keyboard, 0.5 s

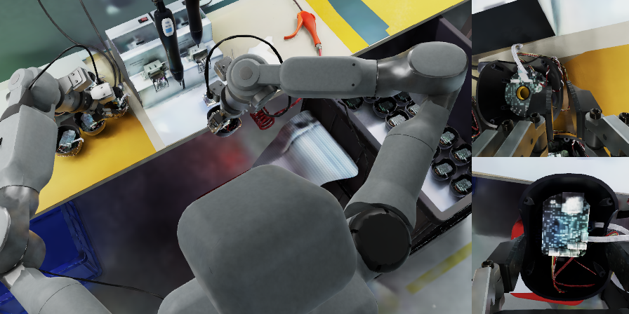R -31 1015 632, -17 97 19, 78 1 63, 68. L -332 1041 694, 33 86 38, 44 21 -87, 14. Camera 1089, 0 88 47, 100 0 0

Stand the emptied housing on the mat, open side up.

R> d64 r2 s7 q1 x15 L> r1 x14
